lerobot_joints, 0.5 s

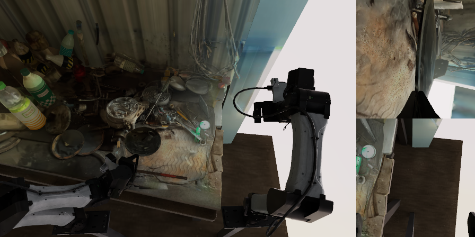R joints -14 77 99 -84 -7 -11, 274 -376 328, 48 0 -88, -2 -100 -1, 98. L joints -62 68 15 22 -39 -107, 228 122 112, 86 -29 -41, 37 -19 91, 3. Camera -149 -49 940, 56 -1 -83, -3 -100 -1
{"right_j1.pos": -13.9, "right_j2.pos": 76.7, "right_j3.pos": 98.9, "right_j4.pos": -84.1, "right_j5.pos": -6.6, "right_j6.pos": -10.8, "right_grip.pos": 100, "left_j1.pos": -62.4, "left_j2.pos": 68.2, "left_j3.pos": 14.8, "left_j4.pos": 21.8, "left_j5.pos": -39.0, "left_j6.pos": -107.5, "left_grip.pos": 3}

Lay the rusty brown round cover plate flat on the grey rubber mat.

{"right_j1.pos": -13.9, "right_j2.pos": 76.7, "right_j3.pos": 98.9, "right_j4.pos": -84.1, "right_j5.pos": -6.6, "right_j6.pos": -10.8, "right_grip.pos": 100, "left_j1.pos": -62.4, "left_j2.pos": 84.4, "left_j3.pos": 11.7, "left_j4.pos": 44.5, "left_j5.pos": -38.3, "left_j6.pos": -107.5, "left_grip.pos": 0}
